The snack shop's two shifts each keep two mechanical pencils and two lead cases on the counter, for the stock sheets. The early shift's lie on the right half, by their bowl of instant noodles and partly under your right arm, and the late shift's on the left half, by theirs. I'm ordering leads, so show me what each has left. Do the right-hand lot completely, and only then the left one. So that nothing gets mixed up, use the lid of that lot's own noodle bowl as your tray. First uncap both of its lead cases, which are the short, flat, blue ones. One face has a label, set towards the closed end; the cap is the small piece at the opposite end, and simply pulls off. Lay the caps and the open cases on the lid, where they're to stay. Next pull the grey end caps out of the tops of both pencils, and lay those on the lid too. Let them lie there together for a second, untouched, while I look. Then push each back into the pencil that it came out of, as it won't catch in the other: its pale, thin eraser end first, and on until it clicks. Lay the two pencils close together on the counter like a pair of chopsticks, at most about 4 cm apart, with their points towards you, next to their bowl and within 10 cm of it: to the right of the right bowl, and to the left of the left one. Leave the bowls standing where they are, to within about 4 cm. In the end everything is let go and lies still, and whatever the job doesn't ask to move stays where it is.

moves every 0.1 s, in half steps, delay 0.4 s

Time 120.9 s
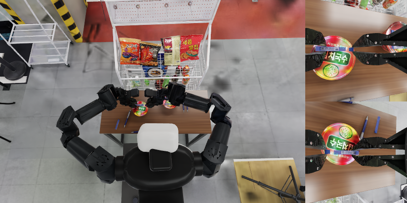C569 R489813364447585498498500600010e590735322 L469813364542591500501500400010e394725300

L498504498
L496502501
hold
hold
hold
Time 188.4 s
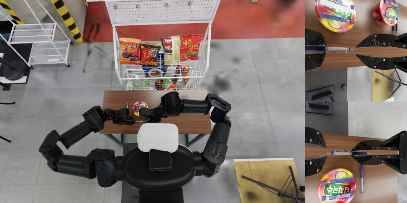C569 R487806332455590500500500600017e591733323 L467812332561579501502500400008e379726269

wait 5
R518496501499500508500 L490500502500496502493
R538490500498500514500 L483498505500490502493
R559492499499502518500 L474494518501468504493
R554490494499500522500 L468492529499448506493
R535498489498500512500 L468490531497436507493
R512504488 L471488535497430507493
R497502490 L471486535495428507493
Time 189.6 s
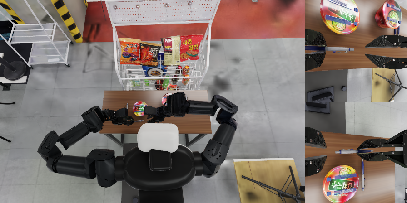C569 R493803334447585501501499600017e600731319 L463812335559581508514500401008e378724268

R499504494 L471486539495428507493
R501504494 L474494540495430505493
R501502496 L473502538492428503493
L470536539492426503493e528574508
L473562538492428501493e539594506
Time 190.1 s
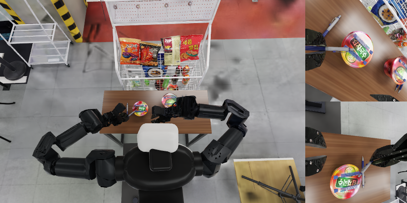C569 R497803333442582501501500600017e610730312 L454810344537585538571500430008e378724266

L478582528490434500493
L478580526492442499493
L488564514494466499493
L496548503496486499493
L498526502
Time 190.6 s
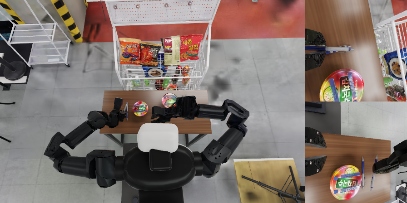C569 R497803333442582501501500600017e610730312 L445819355505588546599501486008e383737269

L502518500
L504508499500498498514
L502504500500498498510
L502502500502500500508
hold
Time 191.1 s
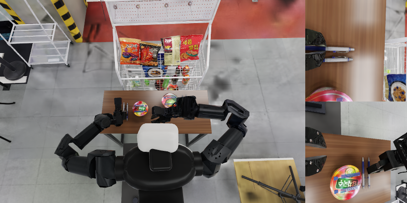C569 R497803333442582500501500600017e610730312 L443830356498590544600501502008e389746270

hold
hold
hold
hold
hold
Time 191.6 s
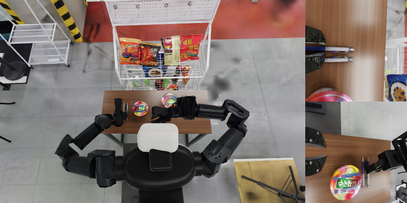C569 R497803333442582500501500600017e610730312 L443830356498589545600500503016e389746269

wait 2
L500488500
L500474500
L498442488
L498416476
L500422474
L502440475
L502468486
L500488498
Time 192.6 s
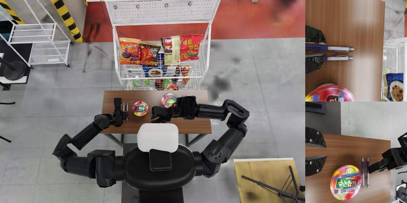C569 R497803333442582500501500600017e610730312 L444818353499590545600500503016e386743268

hold
hold
hold
hold
hold
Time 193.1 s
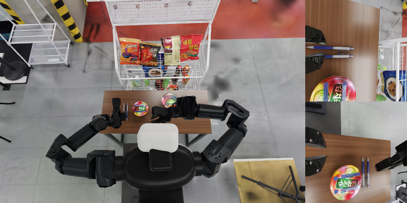C569 R497803333442582500501500600017e610730312 L444813350499589545600500502016e383738266

hold
hold
hold
hold
hold
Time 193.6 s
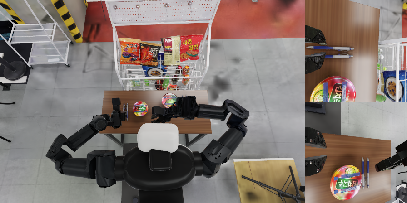C569 R497803333442582500501500600017e610730312 L444813350499589545600500503016e383738266

hold
hold
hold
hold
hold
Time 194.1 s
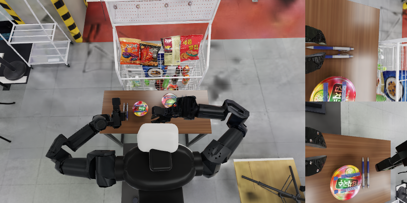C569 R497803333442582500501500600017e610730312 L444813350499589545600500503016e383738266

done
